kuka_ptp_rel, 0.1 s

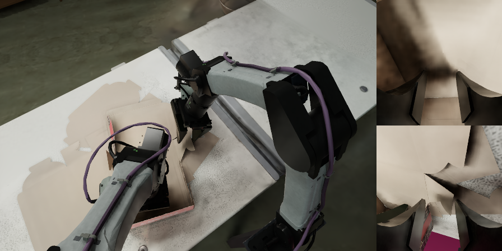R joints 1 114 76 -45 -20 19, 351 -156 40, 12 35 -93, -27 -89 -37, 43. L joints -42 113 74 -54 -9 -110, 256 -9 20, 7 15 -99, 93 -37 1, 43. Camera 99 -1 685, 39 -25 -89, -54 -84 0

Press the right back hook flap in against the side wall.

R: PTP_REL {A1 0.52, A2 0.01, A3 0.04, A4 0.26, A5 0.07, A6 0.57}
L: PTP_REL {A1 0.00, A2 -0.01, A3 -0.01, A4 0.05, A5 -0.02, A6 0.28}
